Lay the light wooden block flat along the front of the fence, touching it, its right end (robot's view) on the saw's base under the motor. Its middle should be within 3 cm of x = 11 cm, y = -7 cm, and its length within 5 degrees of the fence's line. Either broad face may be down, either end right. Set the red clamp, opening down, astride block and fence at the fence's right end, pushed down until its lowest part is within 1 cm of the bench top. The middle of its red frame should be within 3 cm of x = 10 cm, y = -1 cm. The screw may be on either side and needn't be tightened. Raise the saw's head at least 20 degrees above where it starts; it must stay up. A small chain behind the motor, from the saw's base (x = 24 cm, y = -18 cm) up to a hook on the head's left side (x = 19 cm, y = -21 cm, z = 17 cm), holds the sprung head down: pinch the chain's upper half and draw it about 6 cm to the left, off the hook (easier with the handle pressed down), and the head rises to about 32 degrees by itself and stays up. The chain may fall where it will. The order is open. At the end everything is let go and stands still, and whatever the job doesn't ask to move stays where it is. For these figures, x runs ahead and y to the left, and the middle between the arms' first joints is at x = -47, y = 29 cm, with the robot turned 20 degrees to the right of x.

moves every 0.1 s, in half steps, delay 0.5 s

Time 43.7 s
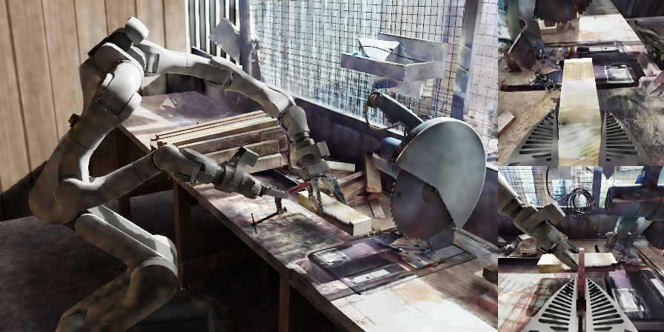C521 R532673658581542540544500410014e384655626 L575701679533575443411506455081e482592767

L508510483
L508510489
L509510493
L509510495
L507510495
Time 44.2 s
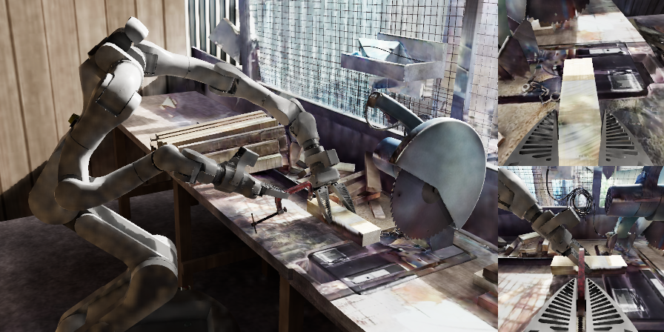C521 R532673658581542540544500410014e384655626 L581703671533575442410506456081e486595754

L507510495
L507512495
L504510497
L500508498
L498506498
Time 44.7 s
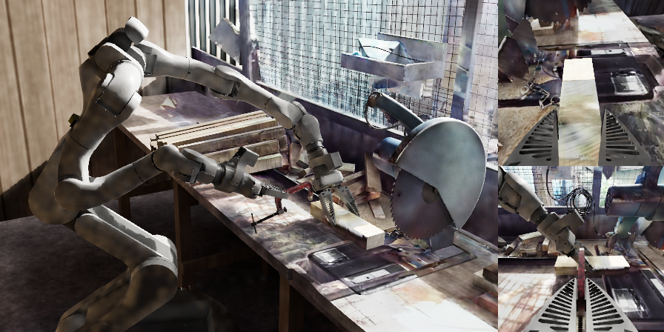C521 R532673658581542540544500410014e384655626 L583704670533575442410506456081e486596748

L498504500
L498504500
L498506502
L498504500
hold
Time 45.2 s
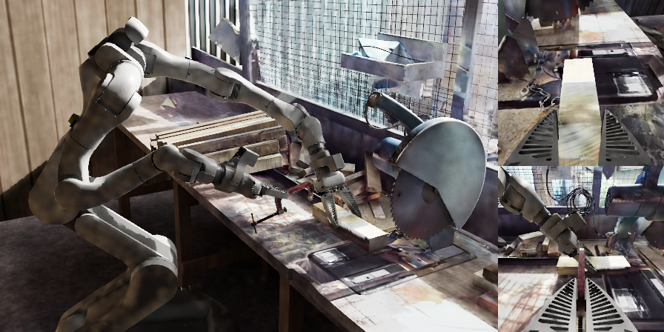C521 R532673658581542540544500410014e384655626 L584705669533574442410506456081e486597745

hold
hold
hold
L502504502502502502490
L504508503
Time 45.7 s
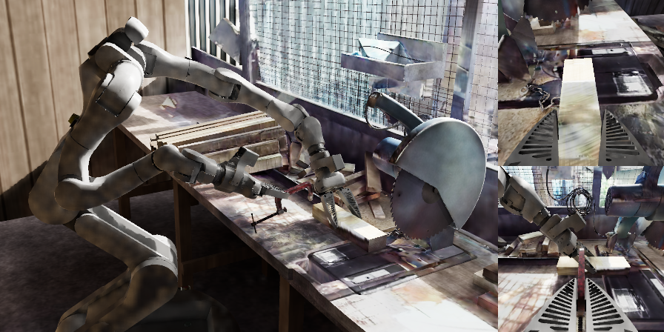C521 R532673658581542540545500410014e384655626 L584705669533575442410507457081e486597744

L504504499
L499502496
hold
hold
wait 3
L504500503
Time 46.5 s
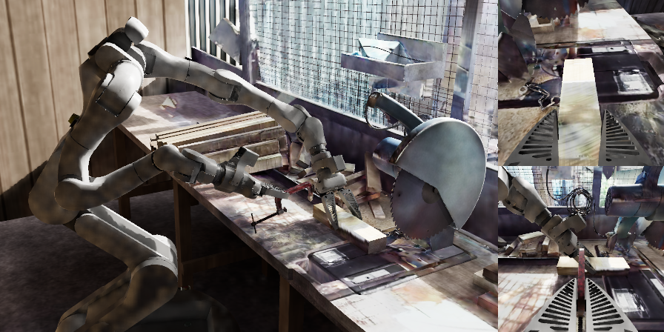C521 R532673658581542540545500410014e384655626 L584706669532575442410506458081e486598740

L504500503
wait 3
L502500500
L506500503
L508500503
L500500500
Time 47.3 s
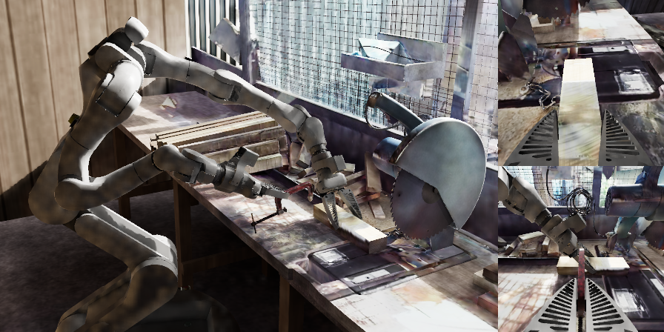C521 R532673658581542540545500410014e384655626 L585706670532575443410506457081e486598739

L500500500
L501502504
L503500504
hold
hold
hold
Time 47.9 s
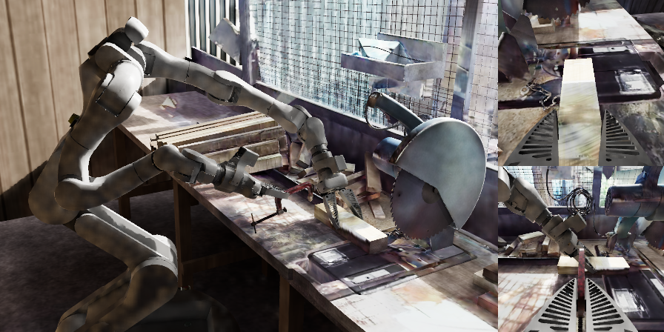C521 R532673658581542540545500410014e384655626 L585707670532575442409506458081e486598737

hold
L502500502500500500524
L500500502500500500525
L500500500500500500520
hold
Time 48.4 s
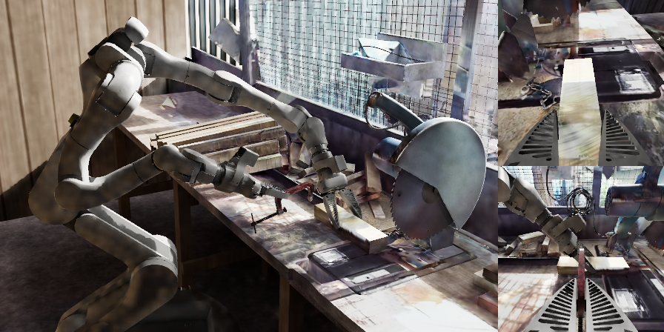C521 R532673658581542540545500410014e384655626 L586707670532575442410506458081e486598737

hold
hold
hold
L495480505
L490458511
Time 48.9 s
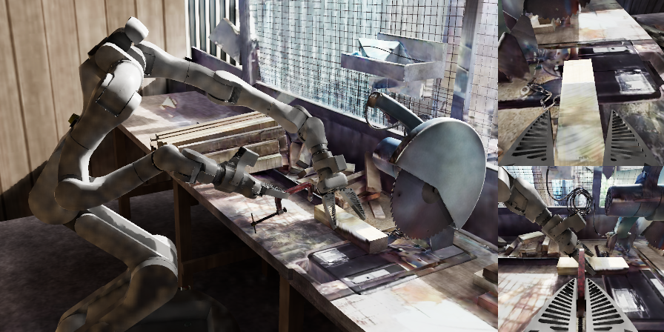C521 R532673658581542540545500410014e384655626 L586706670532575442410506458102e486598738

L490438527
L489432539
L491448535
L486464547498498500500
L474474557
L473476569496496499500
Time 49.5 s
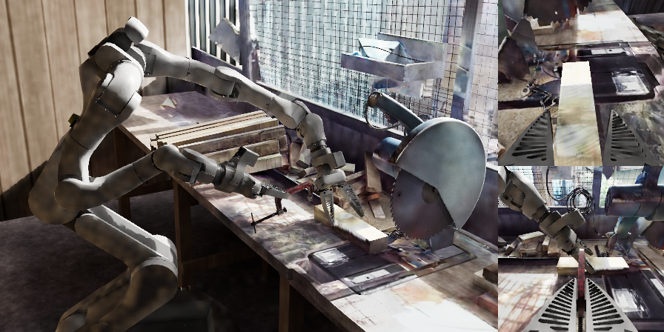C521 R532673658581542540545500410014e384655626 L583701671531575442409506458102e486594748

L484484548e478500562
L481486550e474504557
L468490556498498502500
L462490570
L477490549
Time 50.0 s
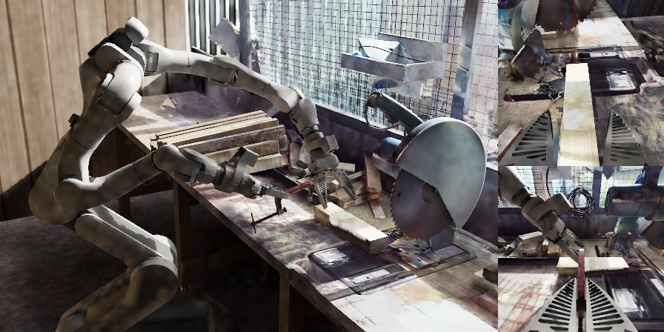C521 R532673658581542540545500410014e384655626 L578692682532574441410505458102e483588767

R519502511500500502490 L480486548498498502500
R535504523497500506490 L471484555496500501500
R545502526497500506490 L467482566496498501500
R534498515 L480486546
R542502518496502503490 L480484546e465504538
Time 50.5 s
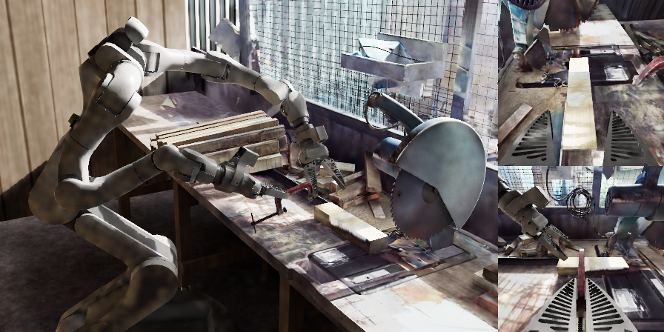C521 R532673658581542540545500410014e386656626 L572688695533574441410504456102e476587782

R555508529495502509490 L471480553496500499500e456504545
R566502535495502509490 L463492568496498503500
R552494519 L476496547
R550496521496500503490 L491496521
R557504528495500507490 L498498502
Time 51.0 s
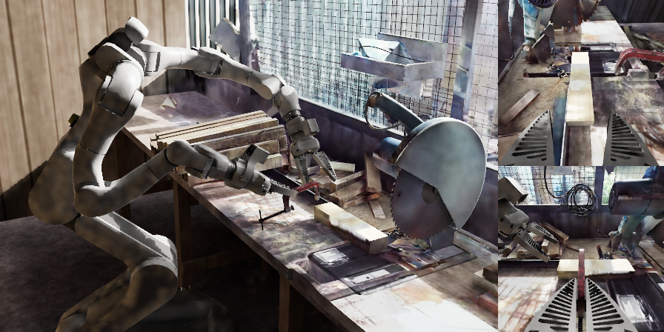C521 R540674664579547540545501411014e399660627 L566683707533572439410503456102e468585792

R568500535495502509490 L500500500
R552496519496502503490
R540500530497500506490
R540508530497500508490e544482578
R539506539501500508490e546482565
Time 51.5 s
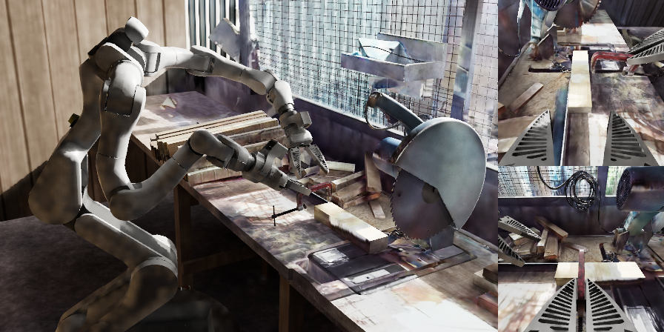C521 R552676673575554539545501411014e419663631 L561682716532572438411500454102e461585798

R534502535
R520502519
R515508510500500502490
R511512506
R511512506e496492528
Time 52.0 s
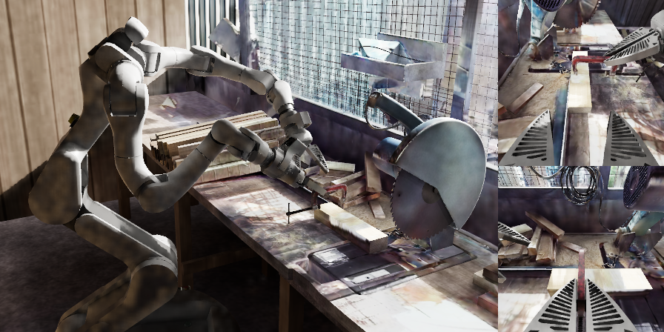C521 R564678678573559536544500410014e433661642 L561682716532571438411501455102e461585798

R509510505e492492533
R505512509
R503514506
R504514501
R504512499
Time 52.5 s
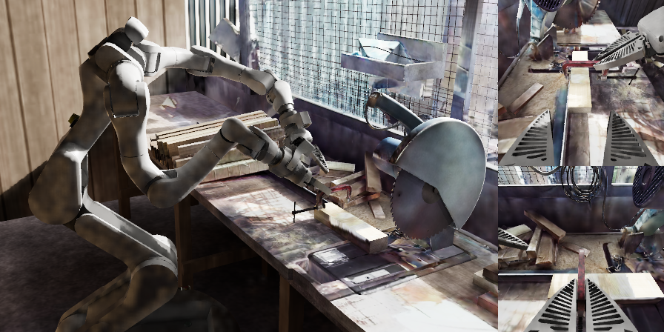C521 R569680680572560536544500410014e437659647 L561682716532571438411501455102e461585798

R502510500
R500506500e496496516
R500504500e496496514
R498504502
R498504500
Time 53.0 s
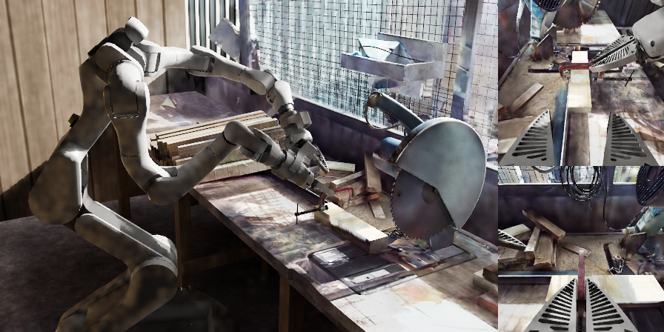C521 R570682682572559536545500410014e436658652 L561682716532571438411501455102e461585798

R498504500
hold
hold
hold
hold
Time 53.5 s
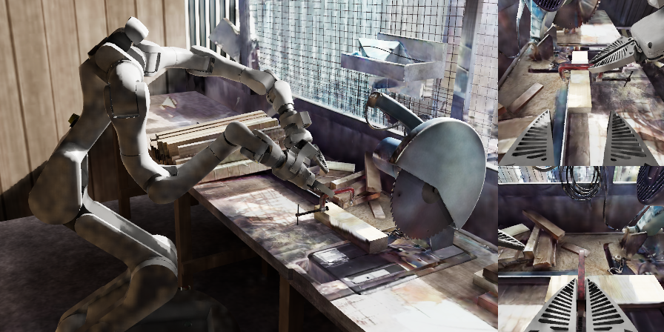C521 R570683682572560536544501410014e436658653 L561682716532571438411501455102e461585798

R500506500
R500510500498500500490
R500508500
R500508500
R500510502
R500512502
R500508502
R500508502
R500510502
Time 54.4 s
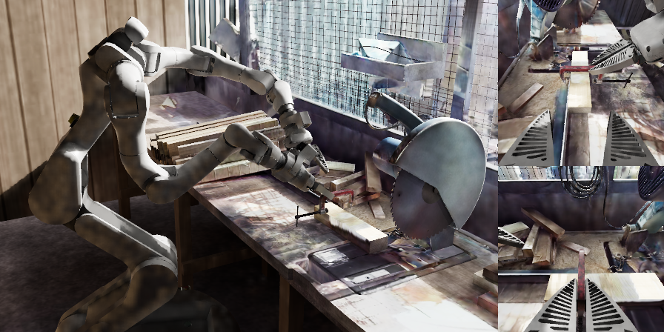C521 R570684682572560535544500410014e435658654 L561682716532571438411501455102e461585798

R500512502
R500508502
R500508502
R500510502
R500512502
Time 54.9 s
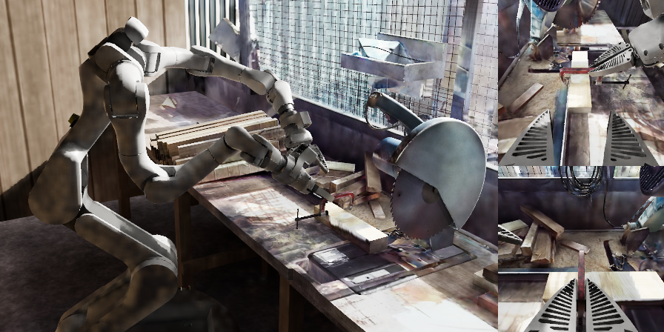C521 R570687682572560535544500410014e434658654 L561682716532571438411501455102e461585798

R500508502
R500508502
R500510502
R498512502
R498508502
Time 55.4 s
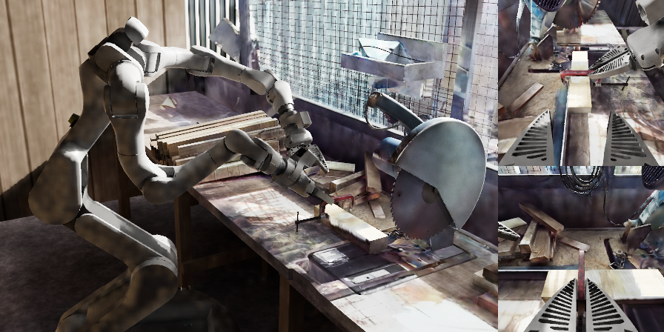C521 R570689682572560535544500410014e433658655 L561682716532571438411501455102e461585798

R500508502
R500510502
R500512502
R500508502e502506486
R500506502e502506484
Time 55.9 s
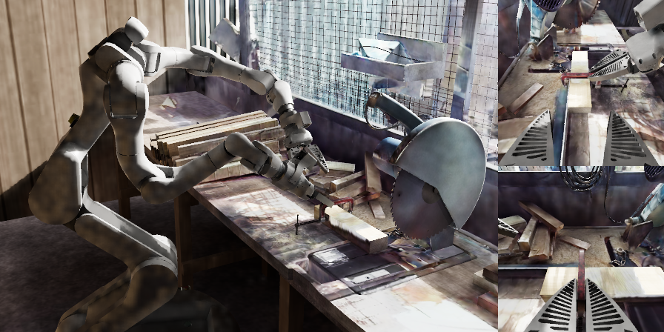C521 R570692682572560535544500410014e432658655 L561682716532571438411501455102e461585798

R498510498
R497510504
R499512504
R499510504
R500508502
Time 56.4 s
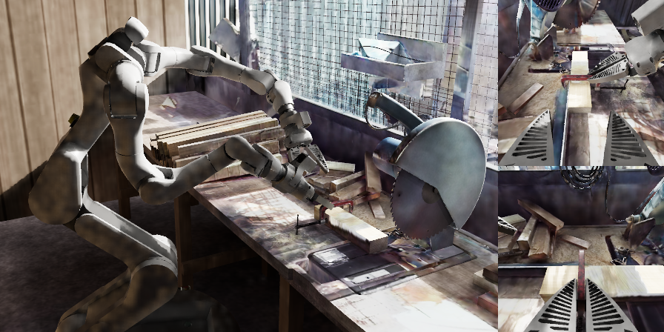C521 R571694681572560535544500410014e431658654 L561682716532571438411501455102e461585798

R500508502
R500510502e502506486
R498512502e502506484
R496512497
R496514499
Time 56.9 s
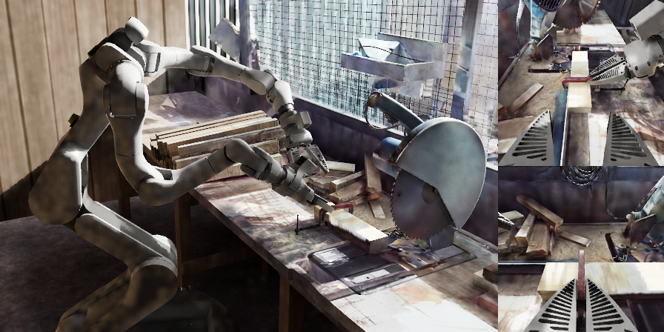C521 R570696682572560535544500410014e431659653 L561682716532571438411501455102e461585798

R500500500
R500500500500500500490
hold
hold
hold
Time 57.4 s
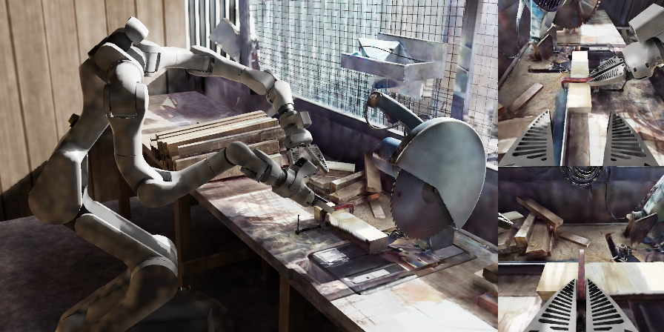C521 R571697682573559536544500410014e430659652 L561682716532571438411501455102e461585798

hold
R498502500500500500514
R498502500500500500512
R498502500500500500510
hold
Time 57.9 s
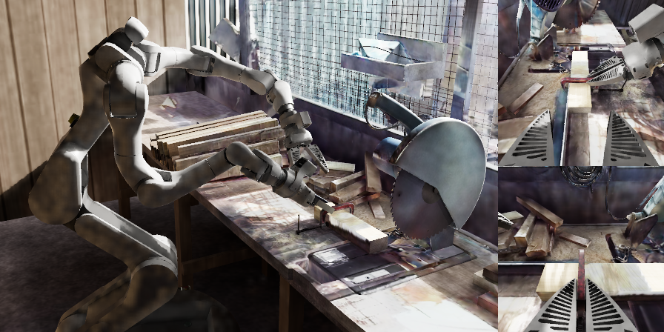C521 R571697682573559536544500410014e430659652 L561682716532571438411501455102e461585798

hold
hold
R502500500500500500519
R502500500500500500519
R500498500500500500510
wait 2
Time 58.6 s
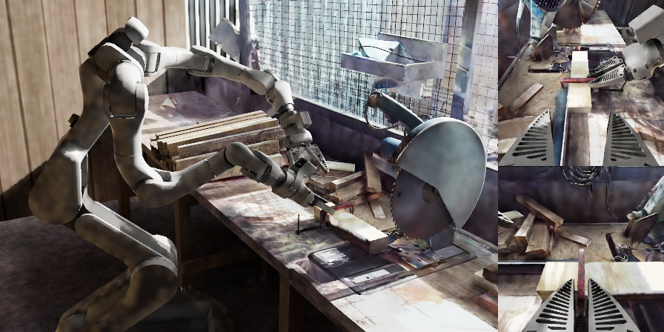C521 R571697682572559536544500410023e430659651 L561682716532571438411501455102e461585798

hold
R487488492
R474478486
R457468478500500498508
R445460473502500498508
R438452464505500491506
R437444459508500483500
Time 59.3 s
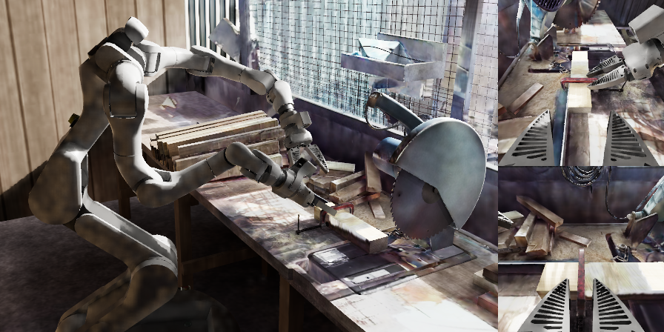C521 R570696681573558536544500410041e428660651 L561682716532571438411501455102e461585798

R433442457511500479500
R431440459513498478500
R453468476508498487500e427490484
R478498495e469496488
R496504499
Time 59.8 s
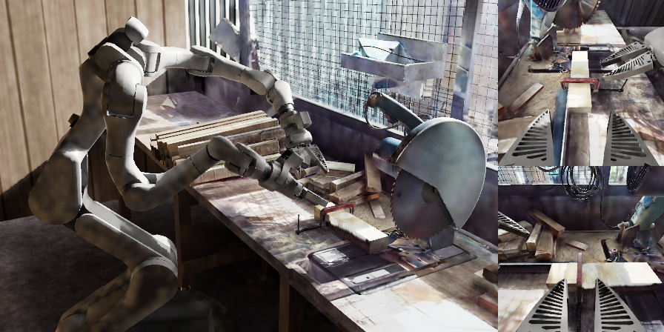C521 R559683673577551537544500410049e417661647 L561682716532571438411501455102e461585798

hold
hold
hold
hold
hold
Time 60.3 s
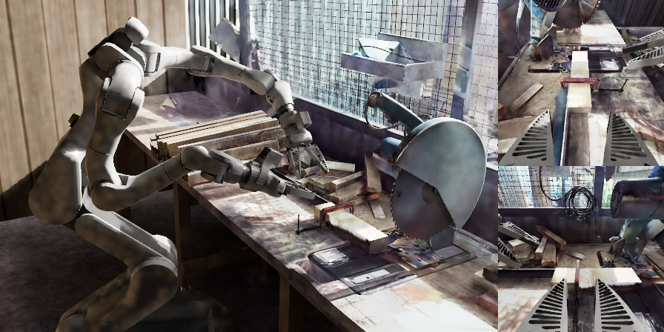C521 R550675668582541541544500410049e402659644 L561682716532571438411501455102e461585798

hold
hold
hold
hold
hold
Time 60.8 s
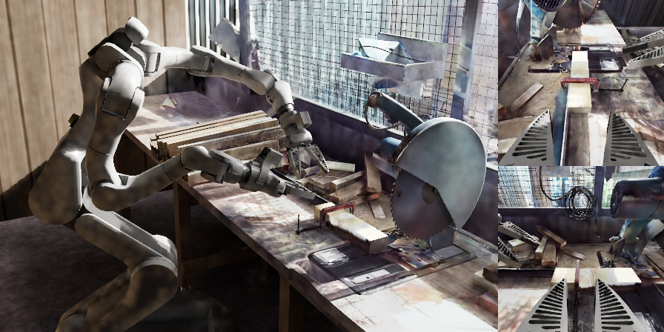C521 R550675668582541541544500410049e402659644 L561682716532571438411501455102e461585798

hold
hold
hold
hold
hold
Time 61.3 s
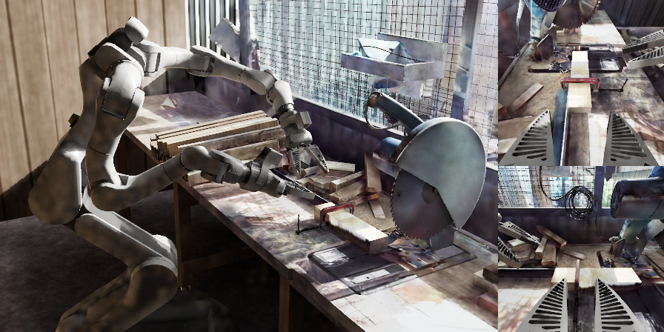C521 R550675668582541541544500410049e402659644 L561682716532571438411501455102e461585798

hold
hold
hold
hold
hold
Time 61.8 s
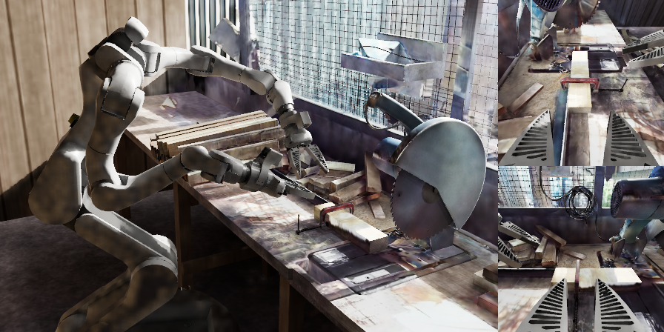C521 R550675668582541541544500410049e402659644 L561682716532571438411501455102e461585798

done
